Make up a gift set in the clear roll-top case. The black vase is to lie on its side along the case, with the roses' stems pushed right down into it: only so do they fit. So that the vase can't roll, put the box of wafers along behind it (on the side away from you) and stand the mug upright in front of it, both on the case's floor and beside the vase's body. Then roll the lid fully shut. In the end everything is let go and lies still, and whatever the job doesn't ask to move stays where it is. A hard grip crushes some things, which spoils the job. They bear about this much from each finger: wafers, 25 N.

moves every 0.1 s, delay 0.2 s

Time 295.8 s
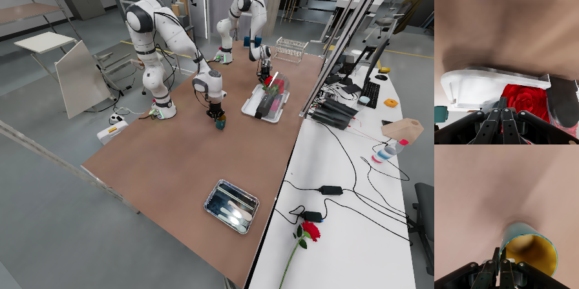C554 R495700451500600500599500512006e415555486 L611708566499558418600500498000e567579673

R549453546499517499495 L477467539
R558463555498520499495 L481453545497499498500
R562473559499522500495 L484444550496499498500
R565482558499522501495 L485440553496500498540
R568489555499522501495 L485440555496501499540
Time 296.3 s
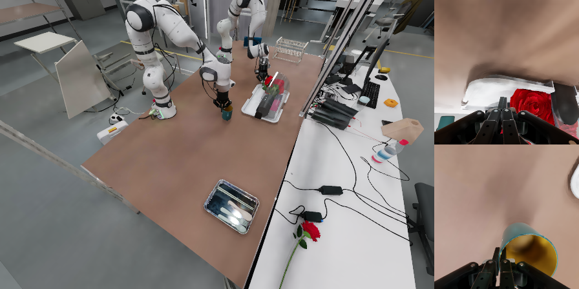C554 R509688467501600501600499496006e414555489 L607705575498560420600501498000e564573677

R571495553499521502495 L484441555494504500540
R572497554499521502495 L485442554492506501540
R573499554499520502495 L486444553490508501540
R575499554499519501495 L488445553489508501540
R575501551499517501495 L489447550489508502535
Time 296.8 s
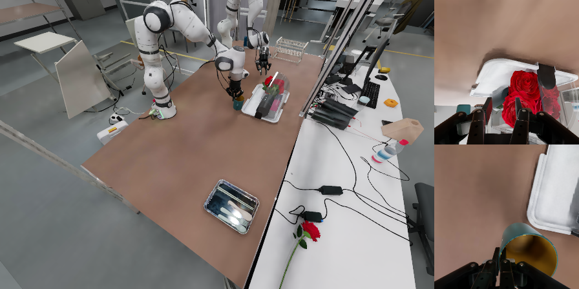C554 R532684491501600500596499472006e427559495 L607688591496557418600499495047e556560692

R575502548499515501495 L488448547490507502522
R569506538499512501495 L488452541491507501509
R564508529499509501495 L487456535492506501500
R553510515499506501495 L486464527493504501500
R543510504499505500495 L486470522494503501500
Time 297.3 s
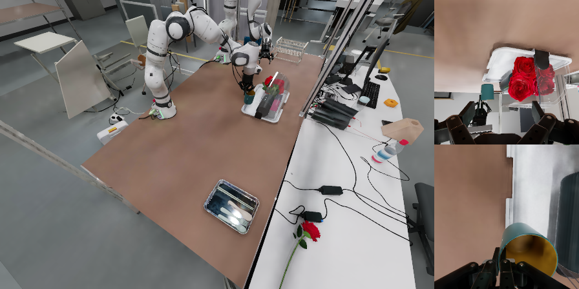C554 R556687511500600500590500456006e446572503 L609673607487548413599500485088e549554705

R529503498500504500495 L485478515495502501500
R518497495500504500495 L486482510496502501500
R510490494500503500495 L486486507497501500500
R507487495500503500495 L487487506497501500500
R505486496500503500495 L488487506497501500500
